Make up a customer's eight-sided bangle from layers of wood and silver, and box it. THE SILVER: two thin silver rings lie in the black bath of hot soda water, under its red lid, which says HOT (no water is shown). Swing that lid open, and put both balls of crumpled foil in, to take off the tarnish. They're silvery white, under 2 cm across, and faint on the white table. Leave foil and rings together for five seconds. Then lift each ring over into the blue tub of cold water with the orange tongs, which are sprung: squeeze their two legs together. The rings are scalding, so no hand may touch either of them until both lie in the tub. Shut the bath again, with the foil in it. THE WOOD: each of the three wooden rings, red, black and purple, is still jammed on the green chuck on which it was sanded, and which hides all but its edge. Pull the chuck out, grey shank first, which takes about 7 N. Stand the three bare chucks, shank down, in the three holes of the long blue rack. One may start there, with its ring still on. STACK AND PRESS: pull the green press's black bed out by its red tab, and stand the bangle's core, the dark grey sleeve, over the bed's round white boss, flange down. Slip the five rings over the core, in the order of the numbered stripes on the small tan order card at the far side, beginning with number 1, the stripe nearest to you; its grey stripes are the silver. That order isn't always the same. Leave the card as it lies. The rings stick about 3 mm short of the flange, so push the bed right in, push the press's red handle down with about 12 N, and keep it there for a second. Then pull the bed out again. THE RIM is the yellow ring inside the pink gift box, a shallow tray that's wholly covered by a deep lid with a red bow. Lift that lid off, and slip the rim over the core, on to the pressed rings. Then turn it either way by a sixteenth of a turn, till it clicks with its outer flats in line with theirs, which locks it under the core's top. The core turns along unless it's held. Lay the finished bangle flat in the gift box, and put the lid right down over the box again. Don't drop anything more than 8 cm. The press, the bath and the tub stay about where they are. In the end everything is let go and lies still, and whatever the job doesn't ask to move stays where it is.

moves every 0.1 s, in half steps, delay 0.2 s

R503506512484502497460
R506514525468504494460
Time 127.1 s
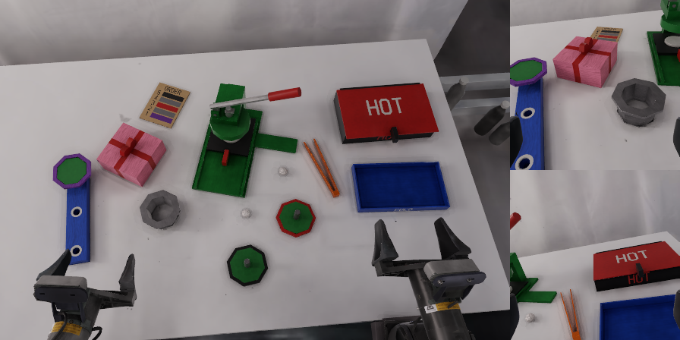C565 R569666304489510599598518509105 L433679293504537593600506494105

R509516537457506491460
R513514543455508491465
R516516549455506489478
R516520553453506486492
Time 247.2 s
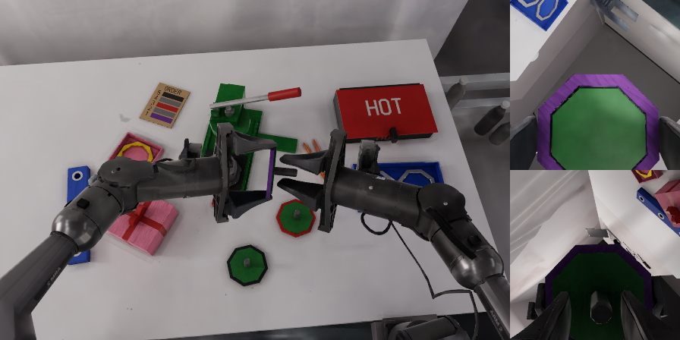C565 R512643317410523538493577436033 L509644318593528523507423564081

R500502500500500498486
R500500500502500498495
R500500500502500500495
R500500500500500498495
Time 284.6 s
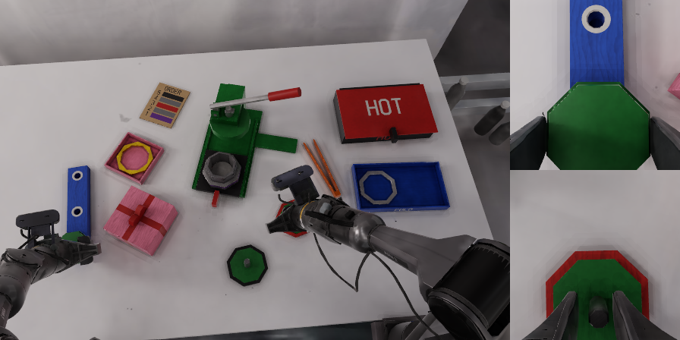C565 R524709322486592536593501536017 L407706303494591541599500516068

R500504500498500500495
R502504498498500500495
R500504498 L500500500500500500516
L500500500500500500516
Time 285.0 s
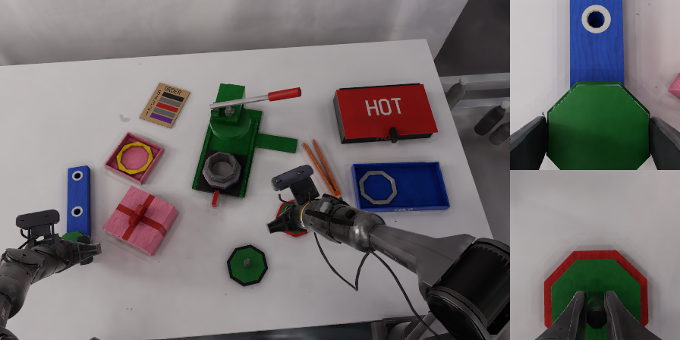C565 R524709322486592535593501536012 L407706303494591541599500516068

L500500500500500500511
hold
hold
hold
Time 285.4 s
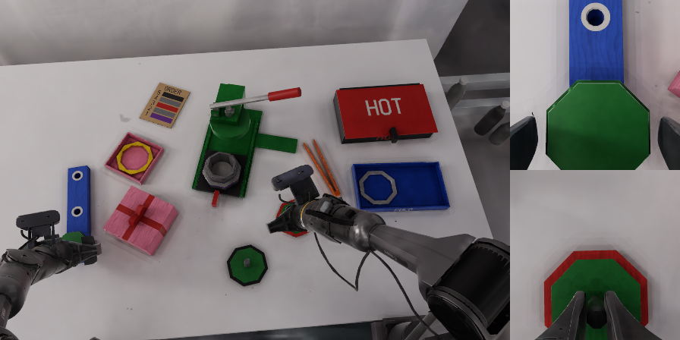C565 R524709322486592535593501536012 L407706302494591541599499516083

hold
R500504498
hold
R500474498498504502490 L500486502
R500444498498508506490 L502474502502498500500
R502422496498510506490 L502466504504498498500
R498416498497516514490 L521452508509496493500
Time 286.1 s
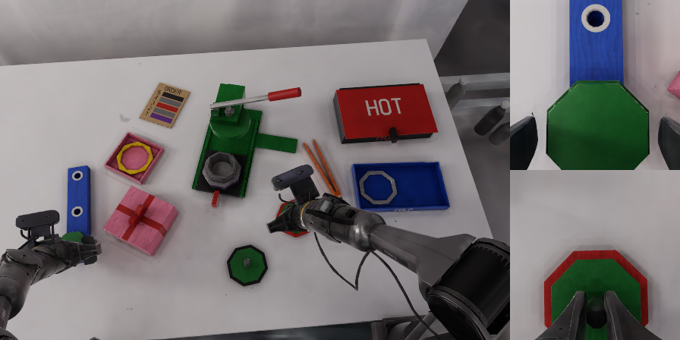C565 R524708322486593534594501535012 L407705302494591541599499516083

R496426498494520522490 L539440513513492487500
R496442498492520521490 L541442511513490485500
R494448496492522523490 L553448512515490481516
R492448495492524523490 L563452515518490475516
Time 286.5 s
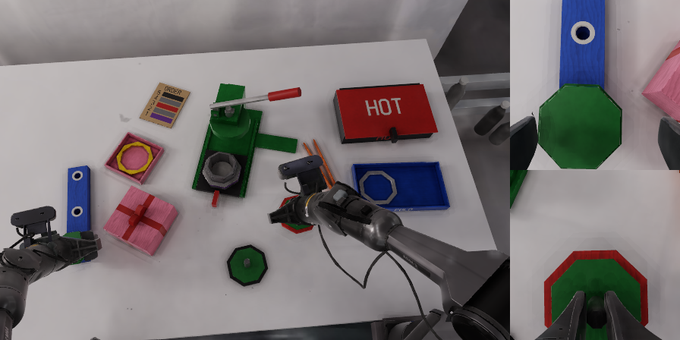C565 R525699321483593532596509526012 L411698303497589545598494519083

R492452497494522522490 L559460514516492475508
R494450498492522523490 L563460515516492471500
R494446498492524527490 L571456517515492467500
R494450498492522525490 L561462515512492471500
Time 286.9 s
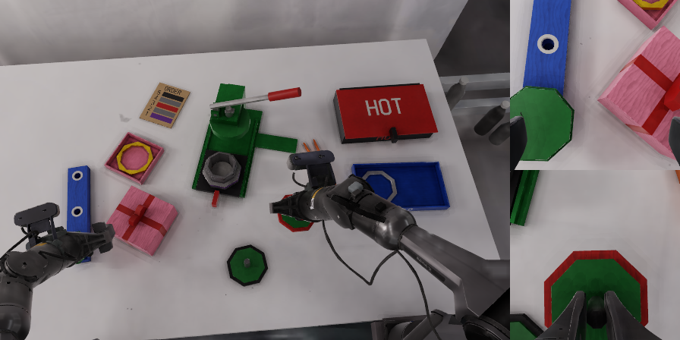C565 R525694321477593529597520513012 L420691305505585553595481523098

R492448495492520525490 L563460515511492467500
R492446495492522527490 L569454517511494463500
R492452495494518524490 L559458516508496469500
R492448495492518527490 L561456517507498466500
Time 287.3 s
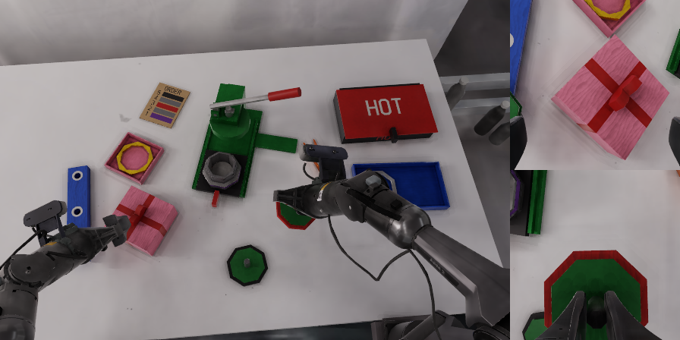C565 R524688320469591527595532498012 L431685306516580558590463525098

R492446495492520529490 L567452517503498462500
R492450495494516526490 L557460514502498468500
R492448493494516528490 L561458513501498466500
R492444493492518531490 L567454515499500462500
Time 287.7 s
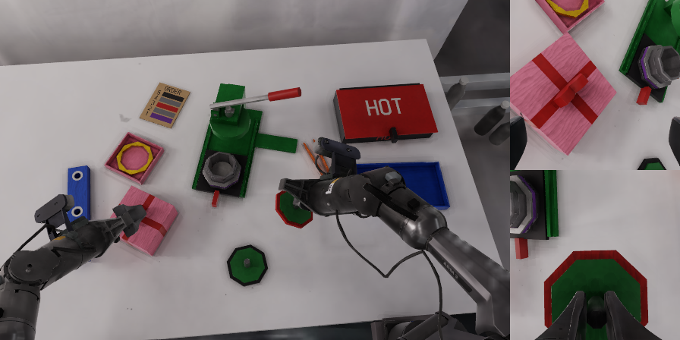C565 R524683320461588525588544484012 L441679309530574560581447525098

R492450493494514526490 L555460512498500468500
R493448491492514527490 L559458512495502465500
R493442491492516531490 L567458513489502461500
R492450493494512526490 L553466512490502469500
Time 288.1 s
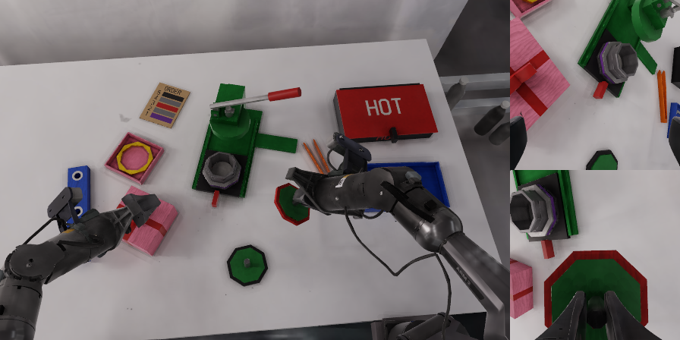C565 R523678319451584525579554472012 L450673310542567561570433525098

R491446491494514530490 L557466512486502467500
R493442491491516533490 L565462513485504463500
R493434489491518539490 L577456516481506456500
R493434485489518543490 L581452516477506454500
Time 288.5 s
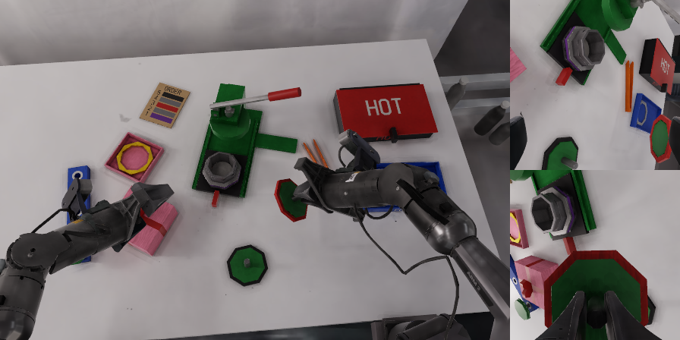C565 R523672319442578526567563461012 L459667312554562557557423528098

R491436483489516543490 L581452514475508456500
R491438481489516545490 L581452514473508456500
R491436481491514545490 L579454514471510458500
R491436481491514545490 L579452514471510458500
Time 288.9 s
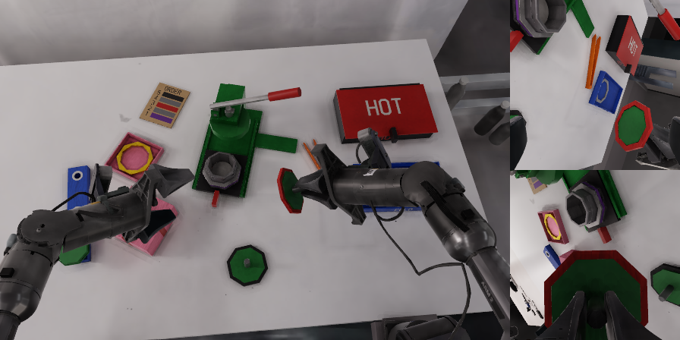C565 R523664319430565529546572449012 L472660314570553548539416537098

R489434481492512548490 L579452512469510460500
R491432481492510548490 L581452512469512460500
R489432481494508548490 L583454512467512461500
R487436481497506544490 L579458510469512464500
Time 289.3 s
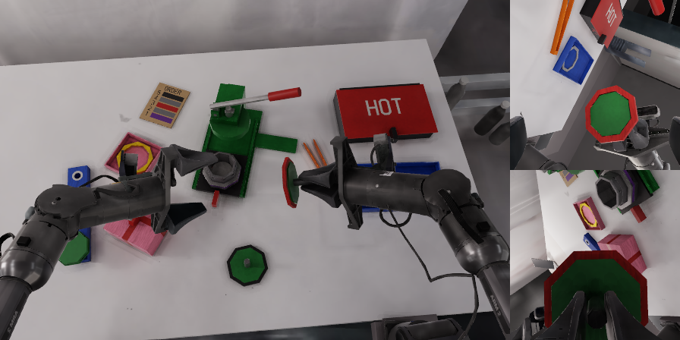C565 R523656319420549534522577440012 L484652316583542536522415548098

R489448483499504534490 L562468507476510472500
R477458486500500524490 L556478504483506483500
R469466488503498518490 L552486502491504489500
R465472487503498514490 L548490502492502493500
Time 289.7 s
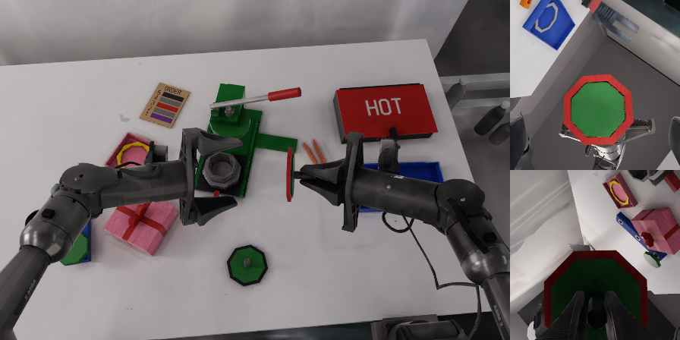C565 R522649318413533538501577436012 L496646318591532526510421560098

R469476490503500510490 L540494505494500494500
R475480492501500508490 L531496508496500496500
R479482492501498508490 L527498508
R482482493501498508490 L523498508496498498500
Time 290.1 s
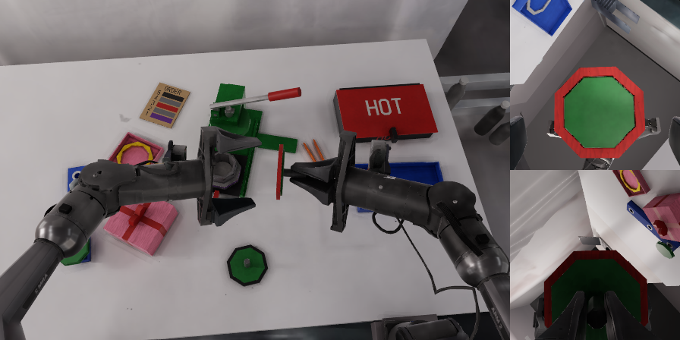C565 R517646318412528538497577436012 L503645317593529523509422562098

R482482493501498508490 L523498508
R482484495502498506490 L523498508496498496500
R480486495502498506490 L523498508
R484486495502498506490 L518498507
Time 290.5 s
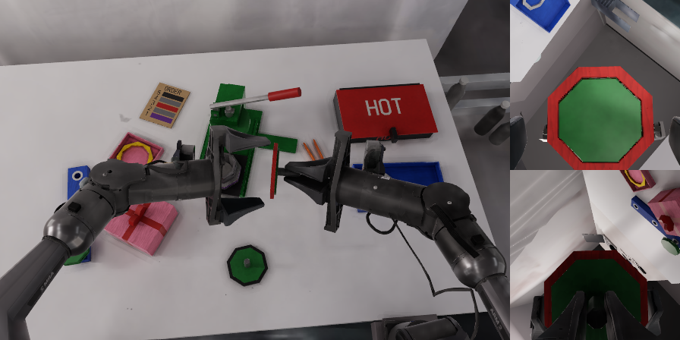C565 R515645318411526538495576436012 L506644317593528523508423563099

R490486493 L512498507
R494486494 L508500507
R494488494 L506500506
R495488492 L506500506
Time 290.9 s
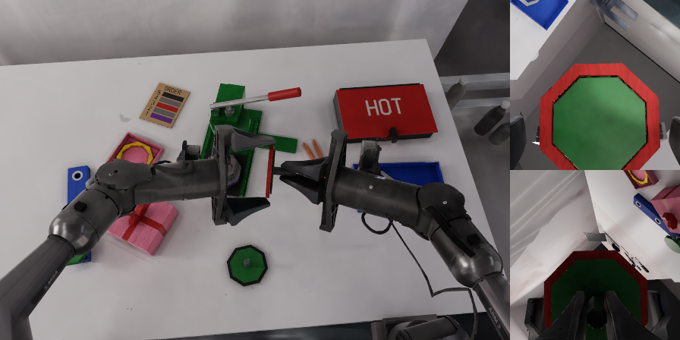C565 R513645318411525539493576435012 L508644317593528523507423563099

R493488491 L506500506
R494490494 L504502504
R496492494 L502500504
R498492496 L502500502
R498494496
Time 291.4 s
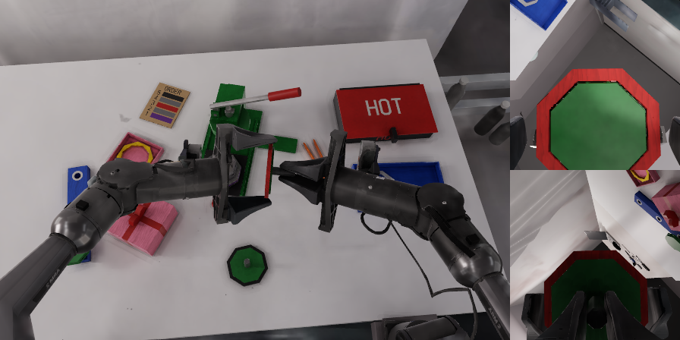C565 R513644318411524538493576436012 L508644317593527523507423564099

R498494496
R498494496
R498494496
R500496498
hold
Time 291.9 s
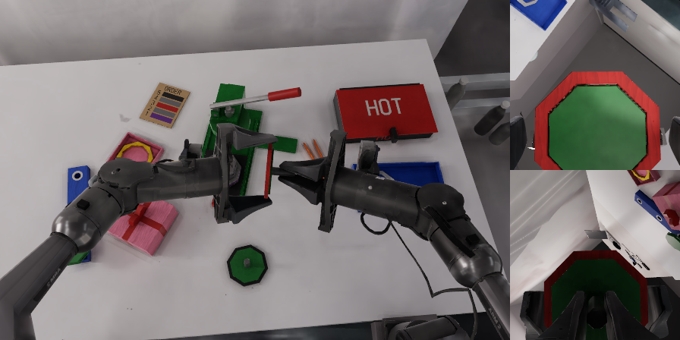C565 R513644317411524538493576436012 L509644317593527523507423564099

hold
hold
hold
L496500500498500500500
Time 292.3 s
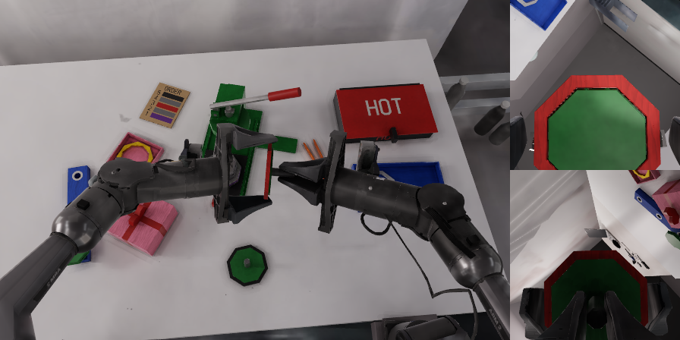C565 R513644317410523537493576436012 L509644317593527523507423564099

L492498497
L492498497
L494498498
L494500496
L494498496
L494498496500500500471
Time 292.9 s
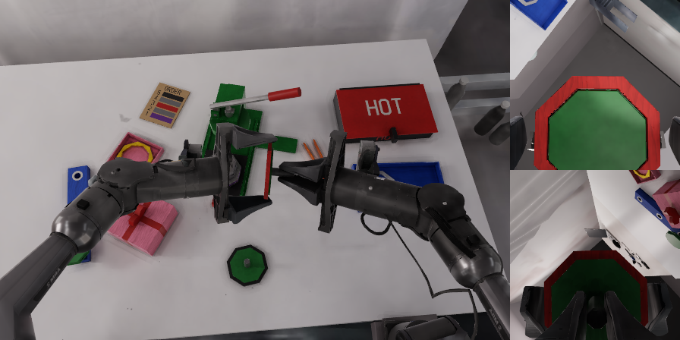C565 R513644317410523537493576436012 L508644318593527523506424565099

L494500496500500500471
L496500496500502500484
L496498496500500500489
L496498496500500500489
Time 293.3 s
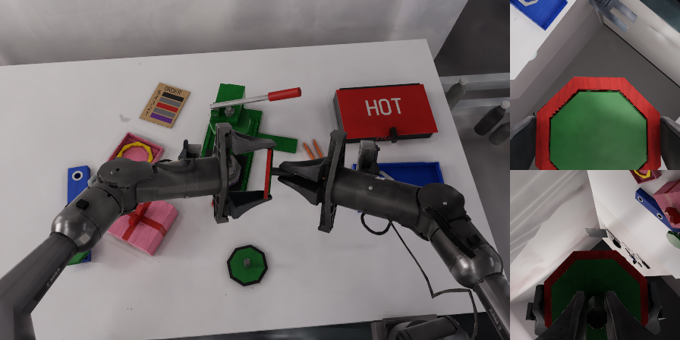C565 R513644317410523538493576436012 L508644318593527523506424565081

L498500498500500500489
R508502501 L488500499
R516502499 L476500502
R522502500 L466500503
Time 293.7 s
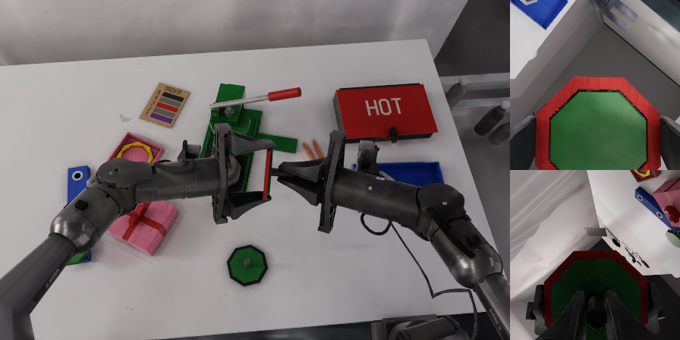C565 R512643317410523537493576436012 L508644317594527523506424565081

R528506504 L461504507
R526510500 L457510507503502508490
R524512496 L449516508505504512490
R525514494 L459528515510506525490
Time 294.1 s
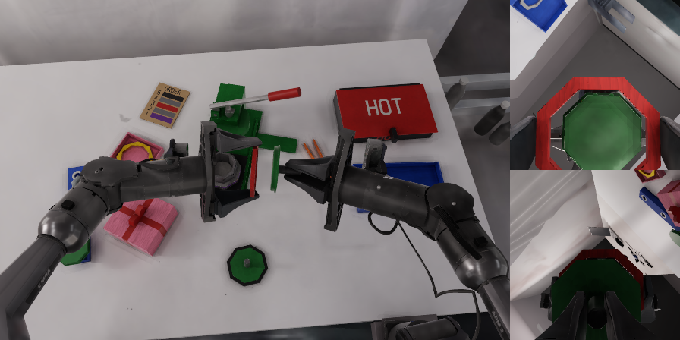C565 R515642317410521538492577437012 L502644318593527524505424565081

R525514492 L472536522515506535490
R517514493 L484542527521508544490
R508514495 L487550533521506546490
R504514496 L489556537520506548490
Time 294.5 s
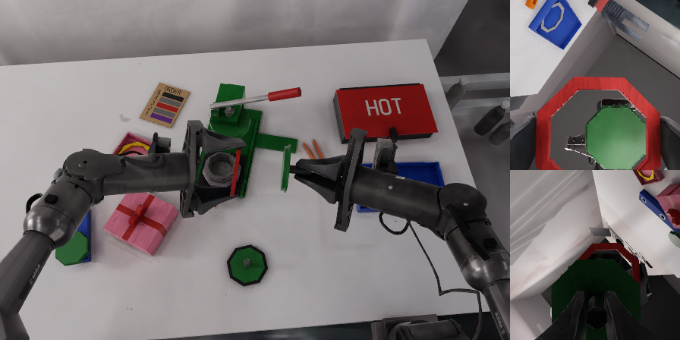C565 R519642317410521538492577437012 L495647320590538523518422560081

R502514496 L491556539521506546490
R502514496 L493554540523508546490
R502512498 L493554540523508546490
R502506498 L491552541525510546490
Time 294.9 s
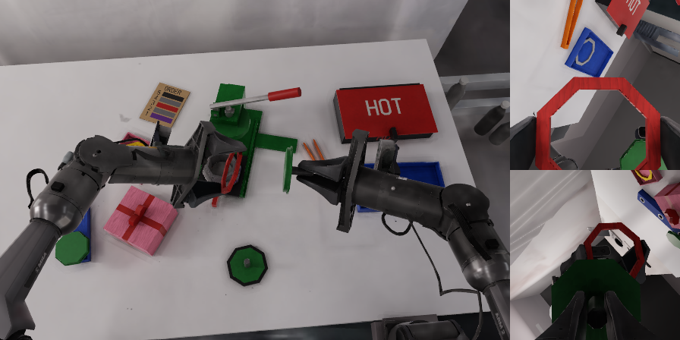C565 R520642317410522538492577437012 L493655324579557523542423549081

L491552541525510544490
L491552541525512544490
L493550542525512542490
L493550544527512542490
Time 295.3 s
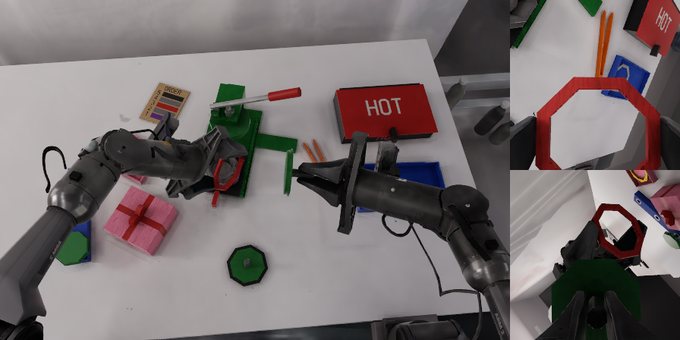C565 R520643316410523537493577436012 L490664328564573526563432537081

L493548544527514542490
L495548546529516540490
L495546544529518540490
L497546544529520540490
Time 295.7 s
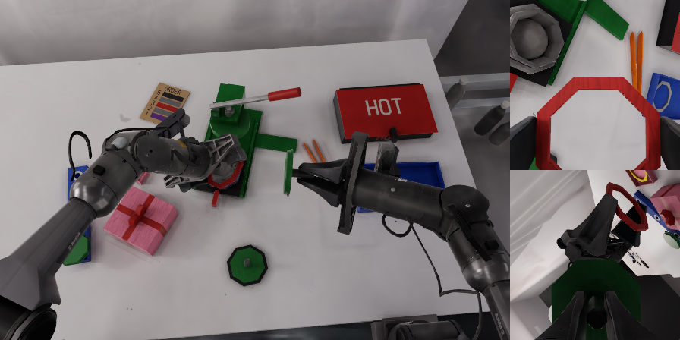C565 R520643316410523537493576436012 L488672333547583531581446523081

L497544544529520540490
L497544546527522538490
L499544546527524536490
L501544544527526536490
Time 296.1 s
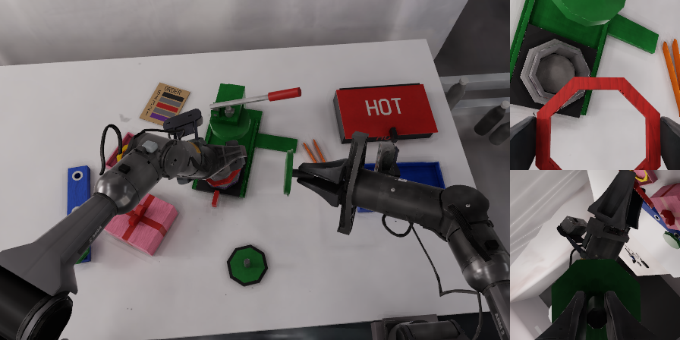C565 R520643316410523537493576436012 L486679337533587536592462509081

L503544542528526534490
L506530533520520524490
L506532523513514515490
L509534515509512511490
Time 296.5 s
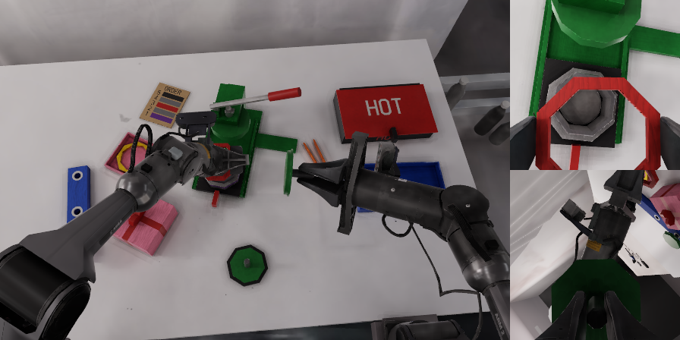C565 R520643316410523537493576436012 L483687344518588545598484491081

L511536513507510509490
L513532511508510507490
L513528509506510504490
L513524509506508504490
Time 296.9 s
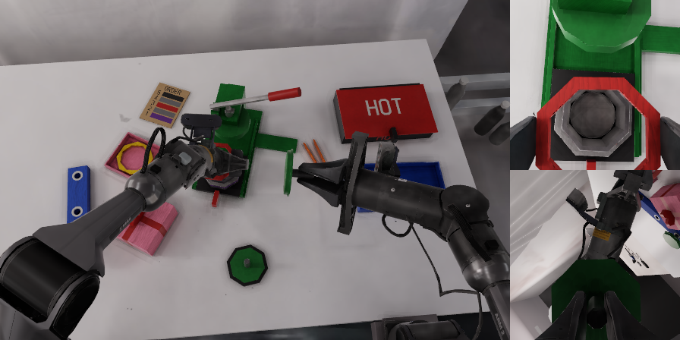C565 R520643316410523537493576436012 L482691346514587547599492485081

L514524507506508504490
L514526507506508504490
L514524507506508502490
L514518505504506500490
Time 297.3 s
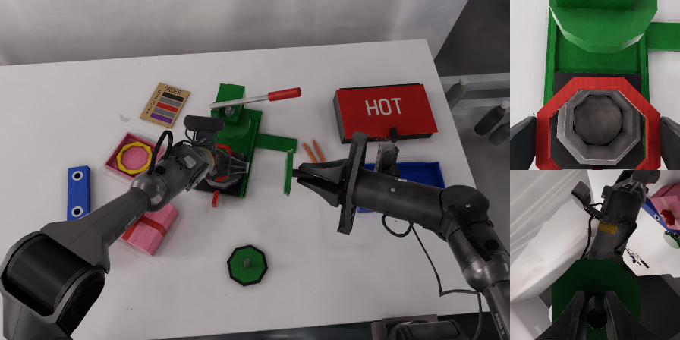C565 R520643316410523537493576436012 L481694347513586549598495483081

L516512503502506500490
L516508503
L516508503
L516506503
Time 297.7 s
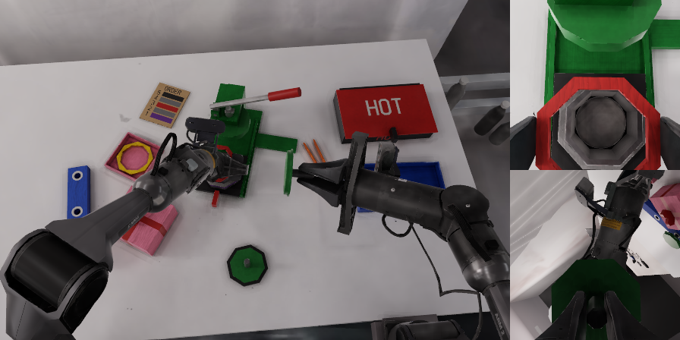C565 R520643316410523537493576436012 L481696347512586549598497481081

L516506503
L514502503
L510500505
L506498504
